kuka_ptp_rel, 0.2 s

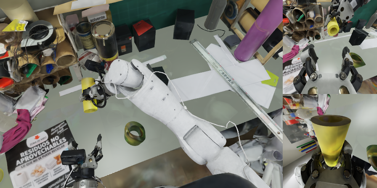R joints -16 -97 54 -48 -18 40 70, 573 120 251, 20 66 -72, -7 -72 -69, 51. L joints 8 -31 31 -131 -11 57 50, 432 158 245, 97 -23 -8, -23 -97 -1, 85. Camera 201 30 990, 40 -15 -91, -34 -94 0

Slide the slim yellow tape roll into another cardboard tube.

R: PTP_REL {A1 1.29, A2 -0.42, A3 -1.31, A4 2.43, A5 2.99, A6 -0.52, A7 -1.26}
R: GRIP(9.2)
L: PTP_REL {A1 -0.08, A2 -0.04, A3 0.08, A4 0.00, A5 -0.08, A6 -0.01, A7 0.07}
L: GRIP(85.1)
